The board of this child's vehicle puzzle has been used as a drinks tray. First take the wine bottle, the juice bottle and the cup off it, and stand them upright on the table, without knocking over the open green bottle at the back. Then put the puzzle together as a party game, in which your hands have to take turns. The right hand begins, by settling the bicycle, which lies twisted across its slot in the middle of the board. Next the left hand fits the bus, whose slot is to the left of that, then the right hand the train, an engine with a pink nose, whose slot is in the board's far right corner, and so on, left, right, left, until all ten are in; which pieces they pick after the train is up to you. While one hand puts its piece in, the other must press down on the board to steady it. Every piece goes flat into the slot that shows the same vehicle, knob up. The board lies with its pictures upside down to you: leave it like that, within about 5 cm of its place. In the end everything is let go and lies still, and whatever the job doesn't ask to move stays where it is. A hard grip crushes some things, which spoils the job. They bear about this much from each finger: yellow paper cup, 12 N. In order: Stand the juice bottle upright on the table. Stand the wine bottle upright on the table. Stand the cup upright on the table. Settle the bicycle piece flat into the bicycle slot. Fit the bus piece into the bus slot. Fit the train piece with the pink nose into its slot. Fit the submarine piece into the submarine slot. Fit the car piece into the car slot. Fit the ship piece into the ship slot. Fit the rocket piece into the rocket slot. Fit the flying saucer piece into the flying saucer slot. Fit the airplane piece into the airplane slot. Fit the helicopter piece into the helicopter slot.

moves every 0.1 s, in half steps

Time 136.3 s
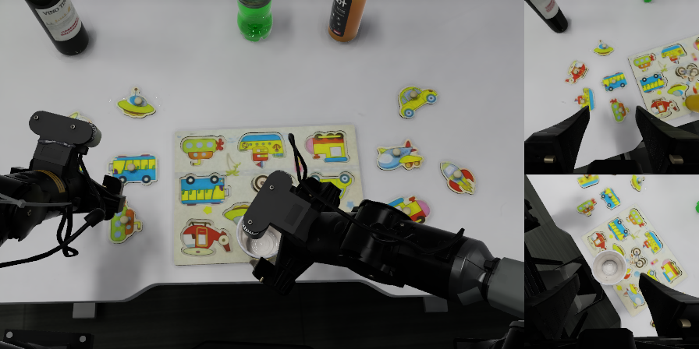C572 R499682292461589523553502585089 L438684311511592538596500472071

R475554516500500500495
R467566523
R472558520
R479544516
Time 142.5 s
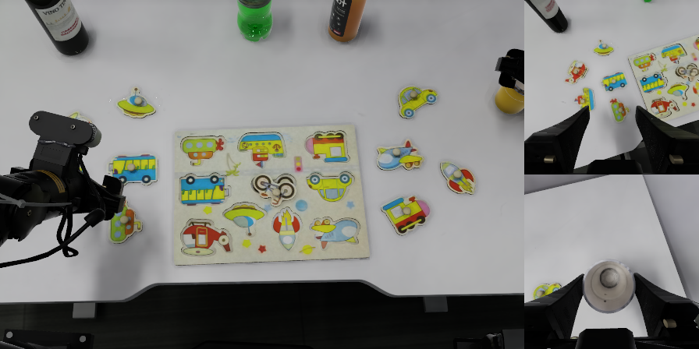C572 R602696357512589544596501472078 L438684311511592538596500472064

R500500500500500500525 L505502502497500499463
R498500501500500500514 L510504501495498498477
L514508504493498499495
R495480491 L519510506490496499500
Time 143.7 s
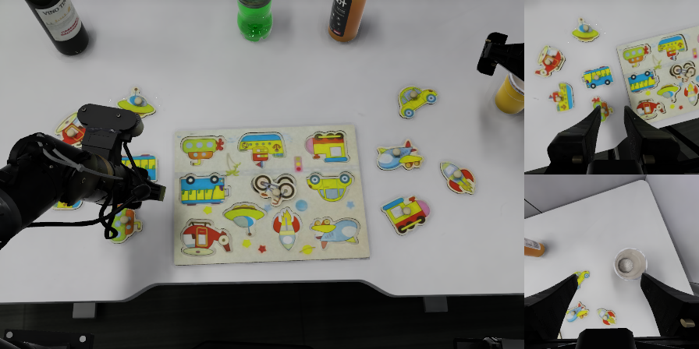C572 R586679353505589546594511469097 L450691312510598518597494478035

R349434507511516533500 L538532498481490506500
R349432493507516535500 L537532496481490508500
R348432484506516536500 L534532495481490508500
R351438472501516536500 L529534495484492509500
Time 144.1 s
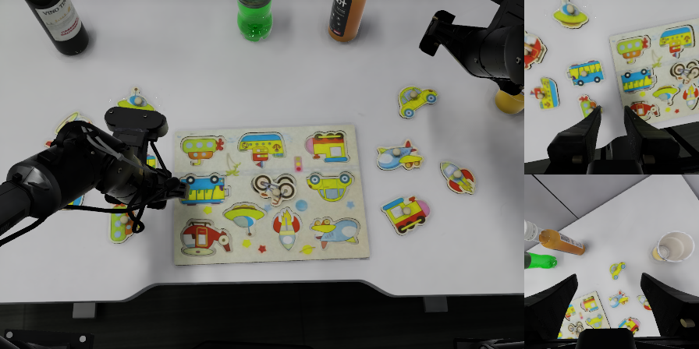C572 R565671353495587549589527463097 L456696311507599510598495483035

R351446464497516536500 L526534497486494508500
R354482456483518532500 L520534498489496506500
R358514452473518526500 L515534499492496507500
R368550444464518517500 L512532501496498505500
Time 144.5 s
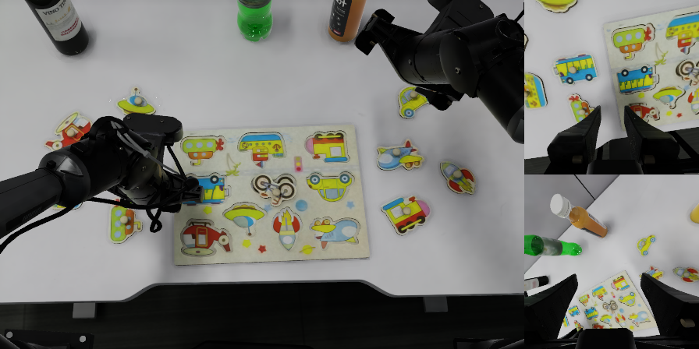C572 R537668346482588543578540451097 L459702309503600502599497486035

R378576439457516509500 L512532501497498504500
R388586431455518501500 L510528506
R394586426456518499500 L508528507
R400584415458520493500 L504526507
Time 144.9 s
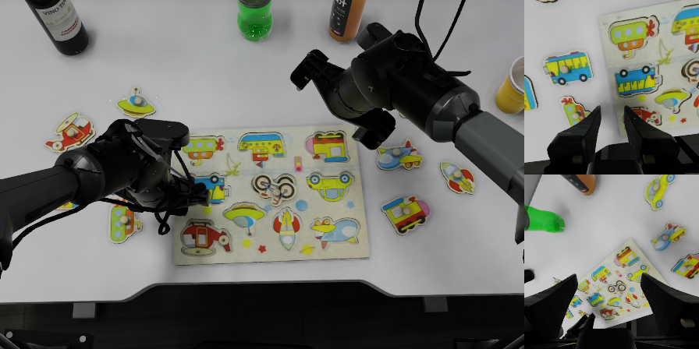C572 R518683335484596522572527436097 L461706309502600502599498487035

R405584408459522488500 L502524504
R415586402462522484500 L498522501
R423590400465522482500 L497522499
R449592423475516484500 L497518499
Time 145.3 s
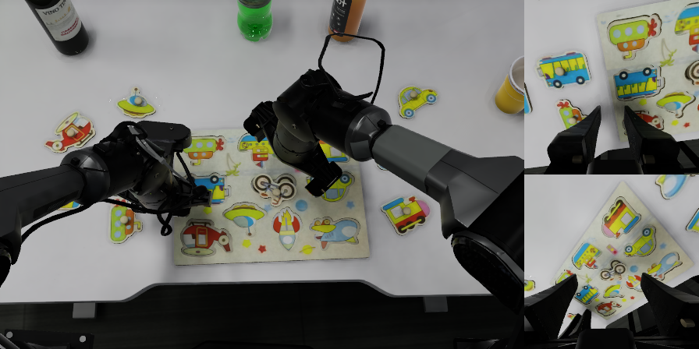C572 R504698320493600505566508426097 L461708310503600502599498487035

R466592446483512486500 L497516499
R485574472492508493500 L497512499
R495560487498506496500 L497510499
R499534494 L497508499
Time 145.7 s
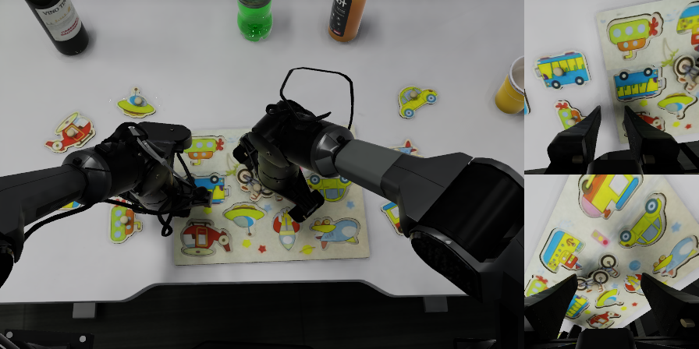C572 R501709315497600499564501423097 L461709310503600502599498487035

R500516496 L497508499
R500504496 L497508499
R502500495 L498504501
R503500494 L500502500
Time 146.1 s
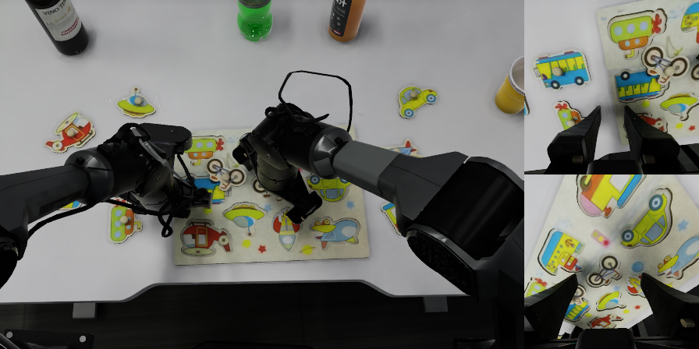C572 R501711315496600500562502422097 L461710310502600502599499487035

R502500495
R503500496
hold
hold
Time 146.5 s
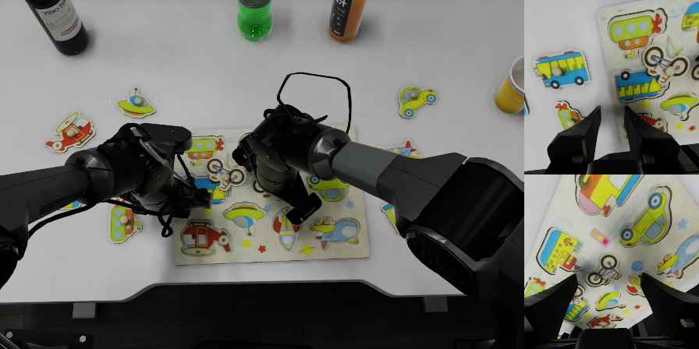C572 R501711315497600500562502422097 L461710310502600502599499487035

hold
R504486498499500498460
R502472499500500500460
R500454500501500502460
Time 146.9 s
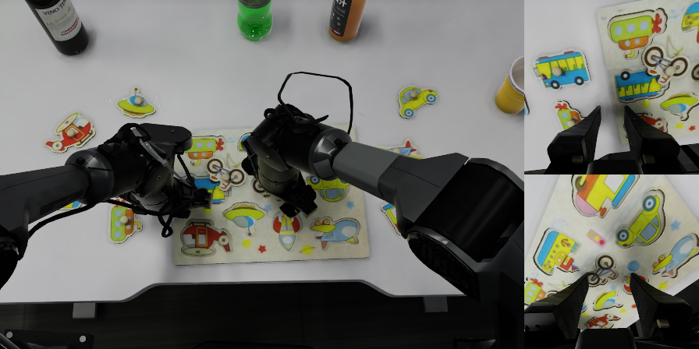C572 R502710314499600499563500422056 L461710310502600502599499487035

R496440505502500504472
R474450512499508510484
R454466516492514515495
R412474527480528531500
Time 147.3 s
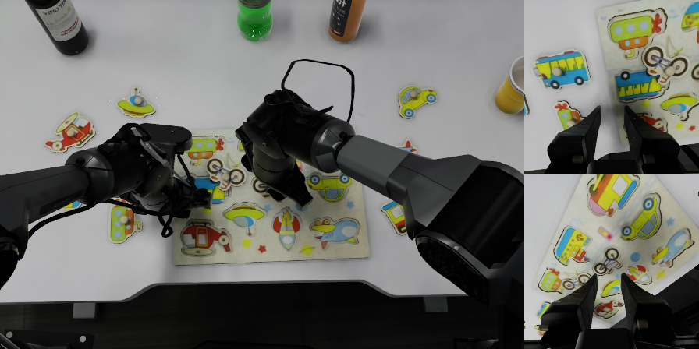C572 R497703316494600498560502420034 L461710310502600502599499487035

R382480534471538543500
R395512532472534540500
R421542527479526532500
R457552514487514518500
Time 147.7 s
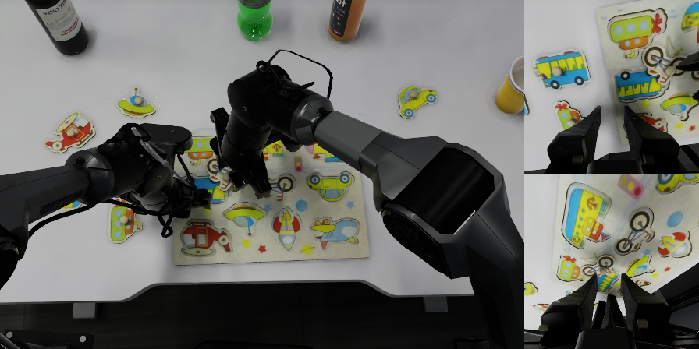C572 R483707319476596486546498411034 L461710310502600502599499487035

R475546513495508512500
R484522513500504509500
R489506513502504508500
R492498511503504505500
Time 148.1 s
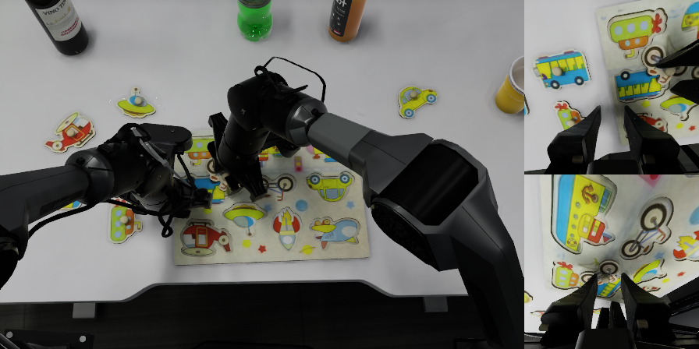C572 R481711320474595485544498410034 L461710310502600502599499487035

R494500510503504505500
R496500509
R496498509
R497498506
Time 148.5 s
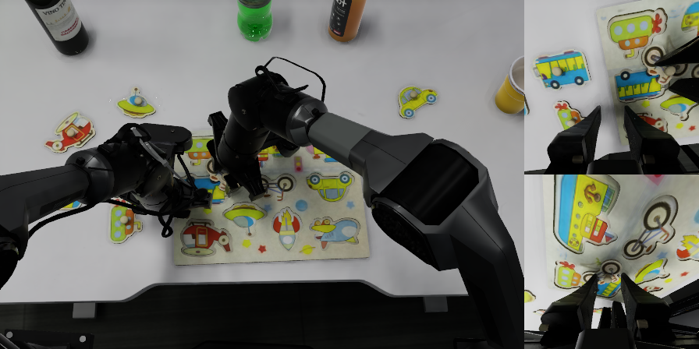C572 R481711320473595486543500410034 L461710310502600502599499487035

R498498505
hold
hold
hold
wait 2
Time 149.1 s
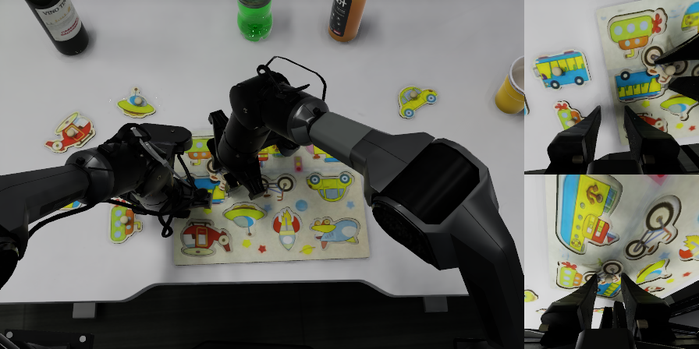C572 R481711321472595487543500410034 L461710310502600502599499487035

R500498500500498500466 L496506500498500501500
R500500500500498500466 L492512498496498502500
R500484496499500498481 L492514498495498503500
R501470493499500498489 L494514497
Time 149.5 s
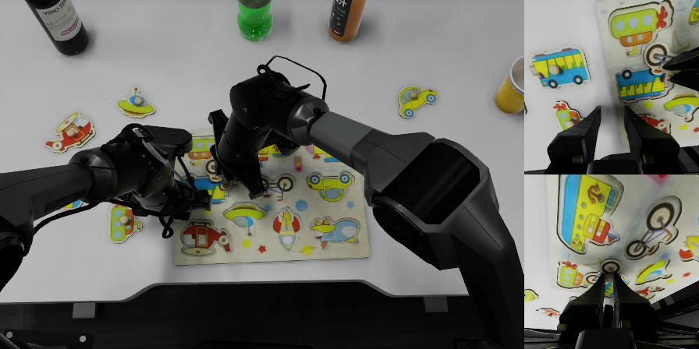C572 R481711321472595487543500410012 L460712309500600500599500487035

R500448496499500498489 L491518491493500504500
R500428496500500500489 L490524490491500505500
R519442497502486499490 L491522491493500504500
R541466496504472495490 L491520491493498504500
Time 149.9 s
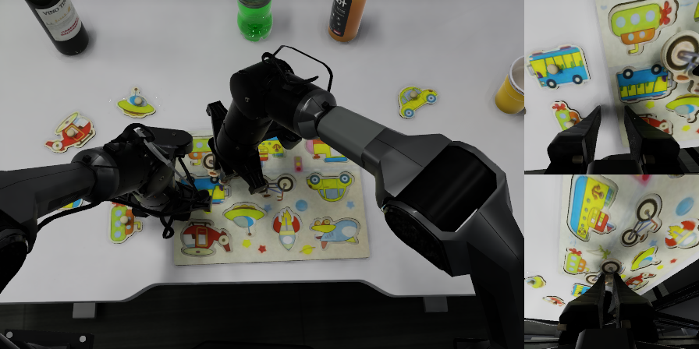C572 R480703320471595486543500410012 L460712309500600499599500487035

R584486487505440493490 L491520491493498504500
R621496480505416493490 L491520491493498504500
R611522479502420495490 L491520491493498504500
R586548483501436497490 L491520491495500503500
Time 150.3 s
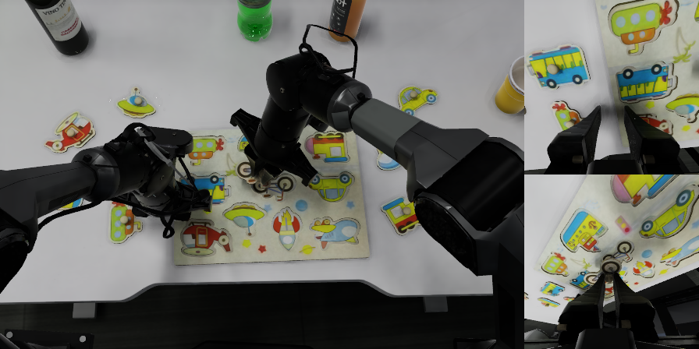C572 R497703318479595478575501434012 L460712309500600499599500487035

R546554489501462497490 L491520491495500503500
R519550494502480499490 L491520491495498503500
R504532500504492498490 L491520491495498503500
R503518501 L491520491495498503500
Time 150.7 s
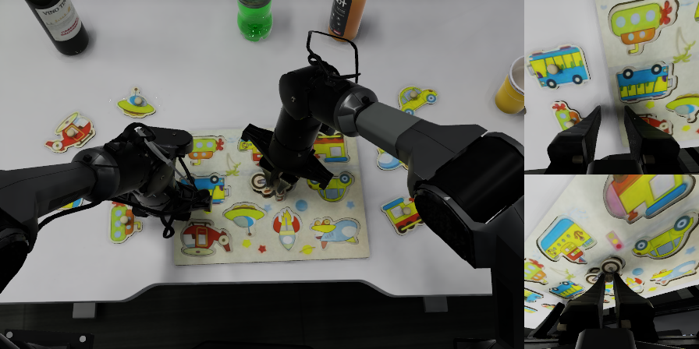C572 R501709317481595476582502442012 L460712309500600499599500487035

R502508499 L491520491495500503500
R504506498 L491520491495500503500
R504506498 L491520491495498503500
R504506498 L491520491495498503500
R502506499 L491520491495498503500
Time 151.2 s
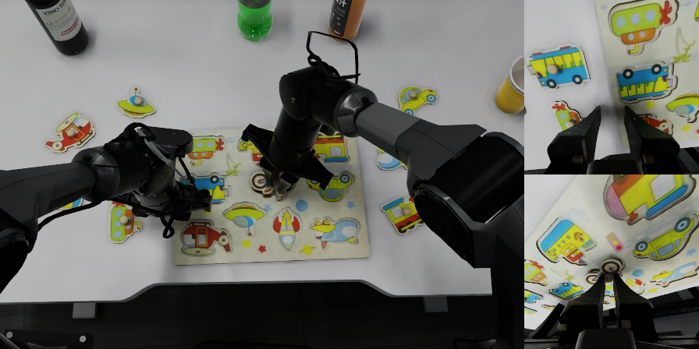C572 R501709317481595476582502442012 L460712309500600499599500487035

R502504499 L491520491495498503500
L491520491495498503500
L491520491495498503500
L489520492495498503500
R500484500 L489520492495498503500
R502468499 L491520491495498503500
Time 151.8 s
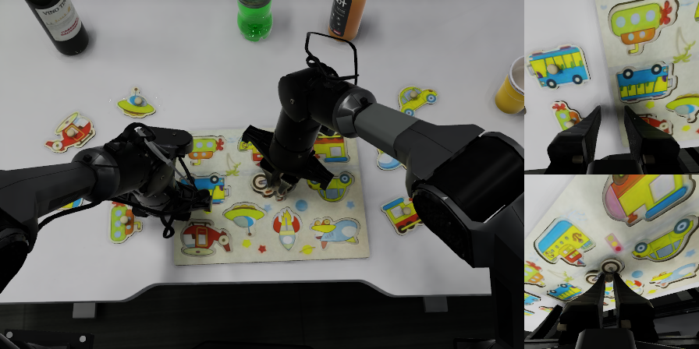C572 R502710317483596476582501443012 L460712309500600499599500487035

R501468497498512501490 L491520491495500503500
R498470496496522502490 L491520491495500503500
R496486497496524502490 L491520491495500503500
R498500496496520502490 L491520491495498503500
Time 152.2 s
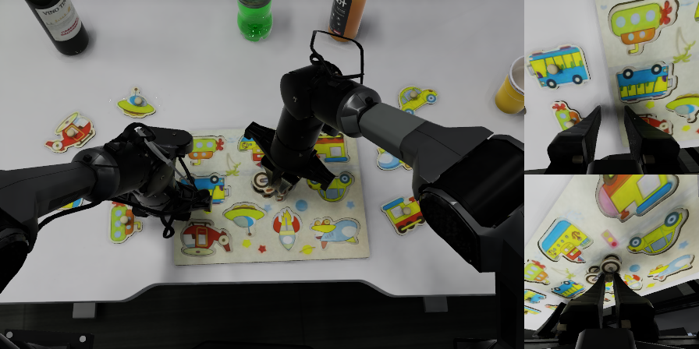C572 R502707316482596477579500438012 L460712309500600499599500487035

R496506497497516504490 L491520491495498503500
R495508498497514504490 L491520491495498503500
R496510500497510504490 L491520491495498503500
R496512500497508504490 L491520491495498503500
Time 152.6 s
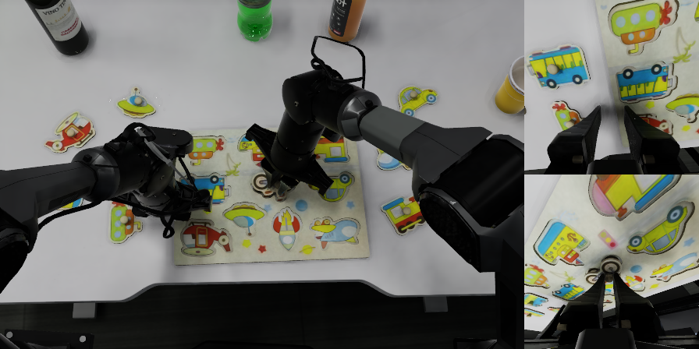C572 R502709316480595478576500435012 L460712309500600499599500487035

R497510499496506502490 L491520491495498503500
R497504499496506502490 L491520491495498503500
L491520491495498503500
L491520491495498503500
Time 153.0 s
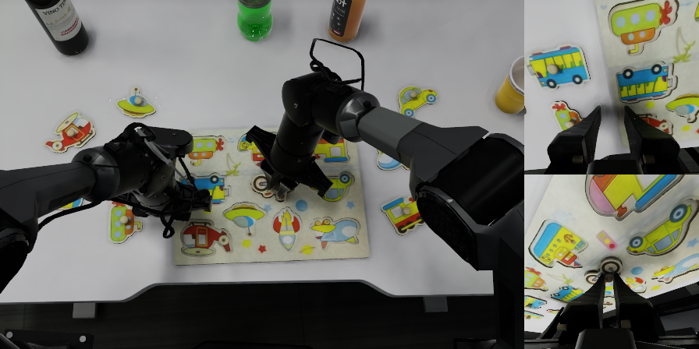C572 R501710316480595477575500434012 L460712309500600499599500487035

L489520492495498503500
L489520492495498503500
L491520491495498503500
L491520491495500503500
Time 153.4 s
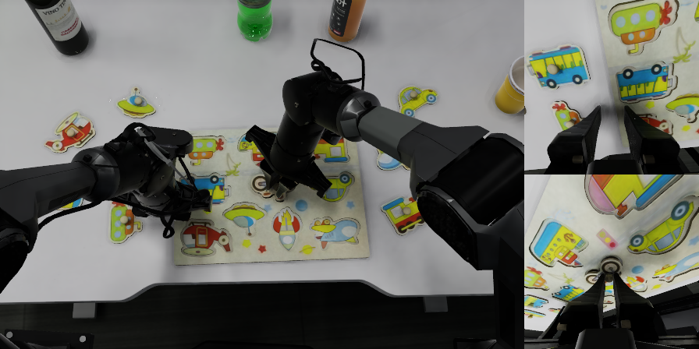C572 R501710316479595477575500433012 L460712309500600499599500487035

L491520491495500503500
L491520491495498503500
L491520491495498503500
L491520491495498503500
R502504499 L491520491495500503500
R504506498499504498490 L491520491495498503500
R505512497498504496490 L491520491495498503500
R504516495496502497490 L491520491495498503500
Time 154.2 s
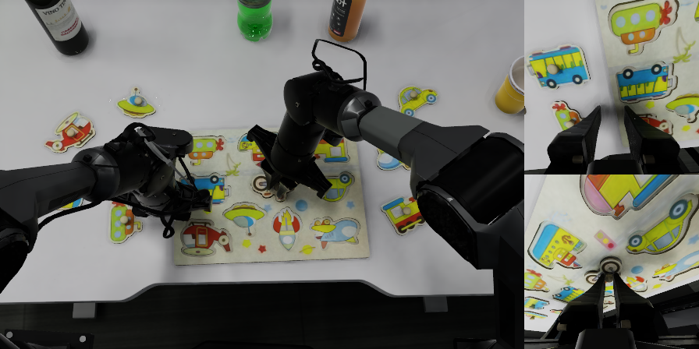C572 R501711316479595476573499432012 L460712309500600499599500487035

R504516495 L491520491495498503500
R504512498 L491520491495498503500
R502506499 L489520492495498503500
R502506499 L489520492495498503500
R502506499 L491520491495498503500
R502506499 L491520491495500503500
R502506499 L491520491495500503500
R504504498 L491520491495498503500
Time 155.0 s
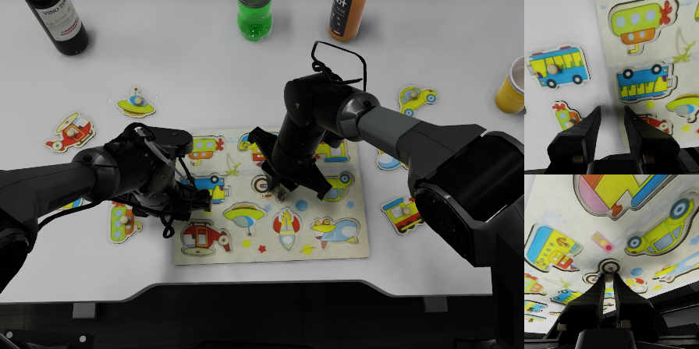C572 R502712315479595475573498431012 L460712309500600499599500487035

R504504498 L491520491495498503500
R503504496 L491520491495498503500
R503504496 L491520491495498503500
R502502499499500498523 L495510496496500502500
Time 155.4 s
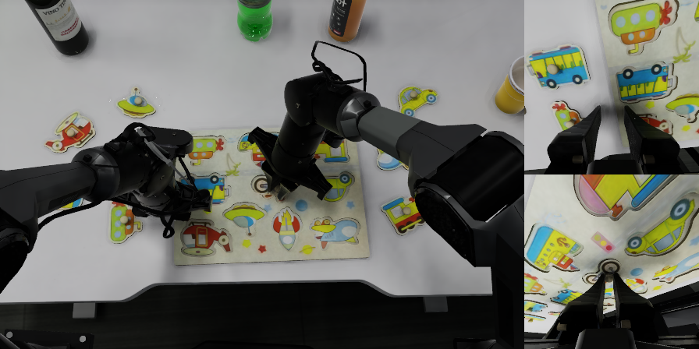C572 R502712315479595475573498432014 L460712309500600499599500487035

R500500500500500500523 L501500497500500500500
R500482500500500500517 L501484497
R496468502 L501470497
R496444502 L500448496
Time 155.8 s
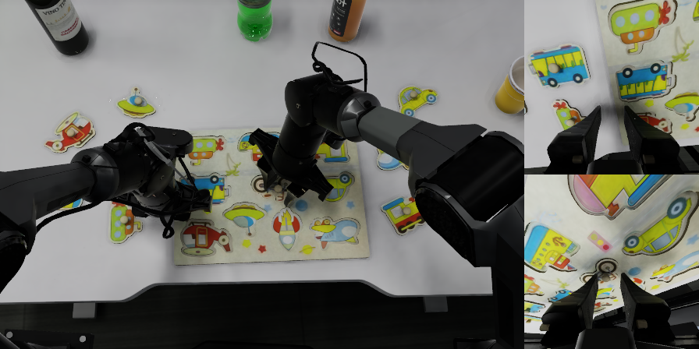C572 R502712314480594474573497432033 L460712308499600499599500487035

R495422503 L500430500
R511432508511484503500 L493444513500482500500
R526452511518470504500 L484464525499464498500
R560474511529438503500 L463478549499426498500
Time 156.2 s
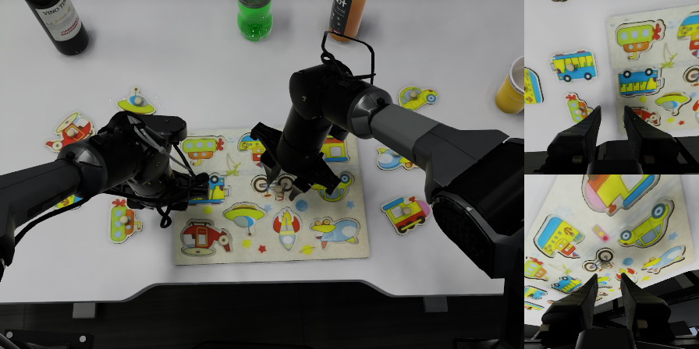C572 R505704314481595475579500439033 L459704311499600499600501497035

R588484512539412501500 L443480572499396498500
R606484511544392501500 L427484580498374496500
R610484511546380500500 L418490580498368496500
R605484505543378495500 L436526558498396496500
